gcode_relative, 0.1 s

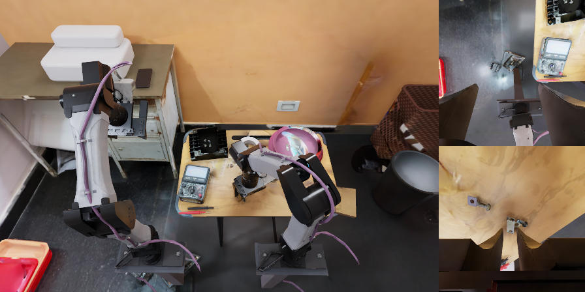R 206 -66 13, -2 0 -100, -89 -46 2, 20. L 273 269 312, 48 -1 -88, -3 -100 -1, 87. Camera -178 -24 905, 57 4 -82, 2 -100 -3

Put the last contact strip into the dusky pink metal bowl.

T1 G91 G1 X-0.3 Y-0.8 Z-0.3 A0.0 B0.0 C0.0 S16.2
